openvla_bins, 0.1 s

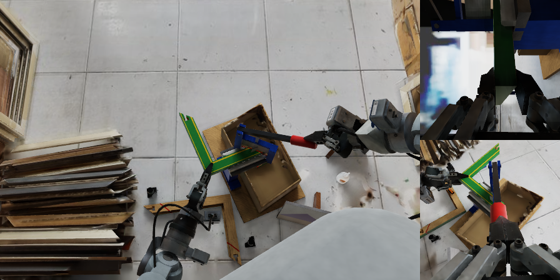R 223 -4 956, -61 4 79, 37 -87 33, 0. L 1 75 1121, 40 -85 34, 0 37 93, 20. Camera 1190, 0 -37 -93

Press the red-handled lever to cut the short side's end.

129 132 136 129 127 128 0 128 128 128 128 128 128 0
